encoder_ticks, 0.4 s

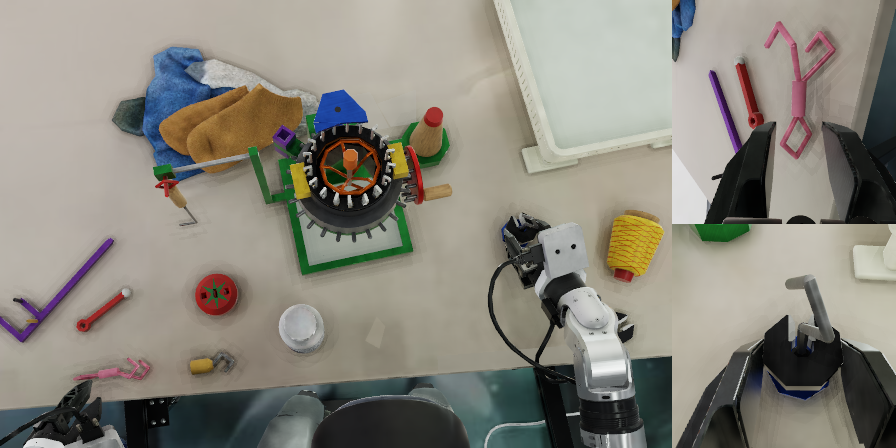R joints -2 -40 -10 -19 34 43 14, 314 -222 33, 83 24 -51, 28 -96 0, 40. L joints -29 115 -111 7 7 -45 54, 119 343 47, 72 -22 -65, -69 -16 -71, 26. Camera 90 39 927, 26 -1 -96, -4 -100 0
2025,1593,1933,1836,2436,2540,2203,40,1719,3357,786,2132,2125,1533,2658,26

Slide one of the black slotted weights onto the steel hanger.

2033,1605,1951,1866,2412,2496,2214,0,1719,3357,786,2132,2125,1533,2658,27
